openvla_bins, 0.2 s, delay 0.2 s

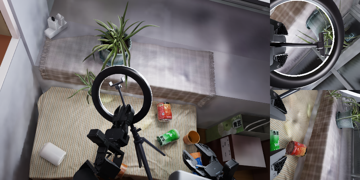R 249 261 954, -51 -57 64, 85 -27 45, 63. L -38 74 876, 23 -79 57, 83 -14 -54, 10. Camera 1133, 23 -42 -88

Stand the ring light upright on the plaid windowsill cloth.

128 106 108 151 104 101 133 149 131 116 150 139 159 0
